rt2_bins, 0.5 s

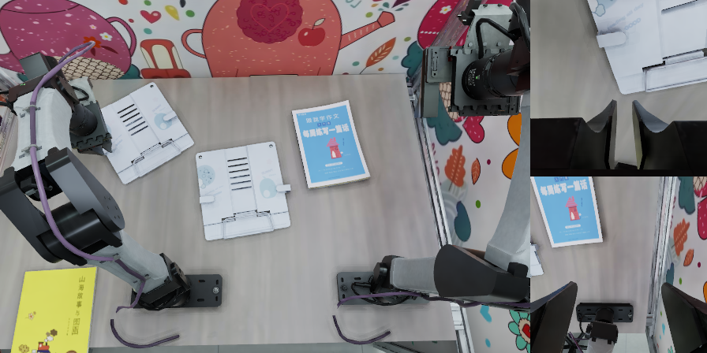R 276 -278 319, 48 1 -88, 1 -100 0, 87. L 317 403 103, 23 10 -97, 32 -95 -2, 16. Camera -23 28 810, 35 0 -94, -2 -100 -1

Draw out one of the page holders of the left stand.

0 128 128 128 128 128 128 0 163 86 119 128 112 146 209
